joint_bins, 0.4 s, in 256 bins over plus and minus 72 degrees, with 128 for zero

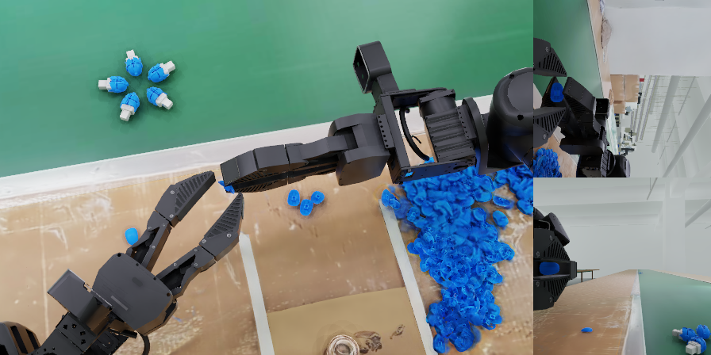R joints -31 -34 34 -74 -117 69 18, 401 21 132, -4 100 0, 0 0 -100, 16. L joints -45 63 -101 -110 40 -39 20, 384 38 130, 66 -75 0, -75 -66 0, 37. Camera 151 31 768, 35 -7 -93, -19 -98 0

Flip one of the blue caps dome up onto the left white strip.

125 126 129 128 140 130 138 23 126 137 127 122 129 133 124 80
